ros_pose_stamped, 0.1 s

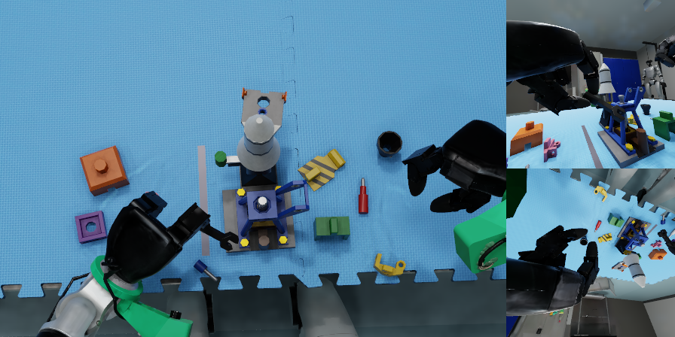R 285 -204 191, -15 34 -93, 66 74 17, 19, tips -2 70 133, -2 96 131, -43 38 56. L 290 91 121, 61 -49 -63, -24 64 -73, 15, tips 11 -77 130, 10 -94 131, -37 -38 67. Camera 79 29 1040, 29 -2 -96, -7 -100 0
right_pose: {position: {x: 0.2847, y: -0.2036, z: 0.1906}, orientation: {x: -0.336, y: -0.922, z: -0.139, w: 0.131}}
right_gripper: {position: 0.0191}
right_thumb: {thumb_x: -0.0022, thumb_y: 0.0697, thumb_z: 0.1328}
right_index: {index_x: -0.0023, index_y: 0.0959, index_z: 0.1311}
right_middle: {middle_x: -0.0429, middle_y: 0.0384, middle_z: 0.0562}
left_pose: {position: {x: 0.2900, y: 0.0906, z: 0.1207}, orientation: {x: -0.237, y: 0.871, z: -0.349, w: 0.253}}
left_gripper: {position: 0.0146}
left_thumb: {thumb_x: 0.0110, thumb_y: -0.0766, thumb_z: 0.1305}
left_index: {index_x: 0.0102, index_y: -0.0941, index_z: 0.1312}
left_middle: {middle_x: -0.0375, middle_y: -0.0376, middle_z: 0.0666}

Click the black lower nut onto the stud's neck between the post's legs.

right_pose: {position: {x: 0.2848, y: -0.2095, z: 0.1898}, orientation: {x: -0.346, y: -0.919, z: -0.138, w: 0.127}}
right_gripper: {position: 0.0269}
left_pose: {position: {x: 0.2931, y: 0.1016, z: 0.1039}, orientation: {x: -0.322, y: 0.857, z: -0.352, w: 0.196}}
left_gripper: {position: 0.0000}
left_index: {index_x: 0.0101, index_y: -0.0944, index_z: 0.1313}
